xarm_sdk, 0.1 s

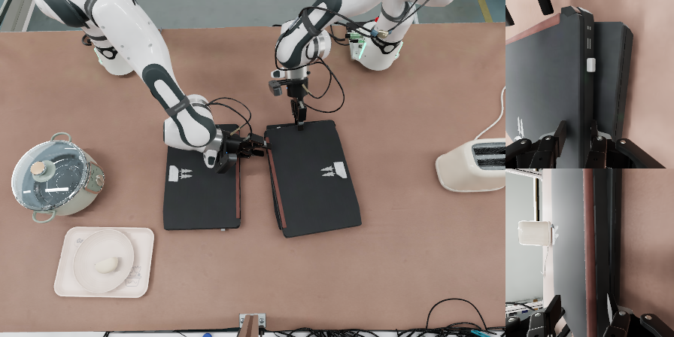R 430 60 68, 0 89 -45, 7 -45 -89, 57. L 329 188 51, 70 10 -71, -70 -11 -71, 32. Camera 854 30 1052, -34 -1 -94, 1 100 -2
right.set_servo_cartesian([429.6, 59.6, 67.6, -116.9, -3.7, 2.1])
right.set_gripper_position(542)
left.set_servo_cartesian([328.9, 188.1, 51.2, -135.1, -0.5, -81.5])
left.set_gripper_position(308)

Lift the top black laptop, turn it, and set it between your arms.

right.set_servo_cartesian([429.6, 59.6, 67.5, -116.9, -3.7, 2.1])
right.set_gripper_position(548)
left.set_servo_cartesian([332.2, 187.7, 76.0, -134.2, -0.5, -81.5])
left.set_gripper_position(0)
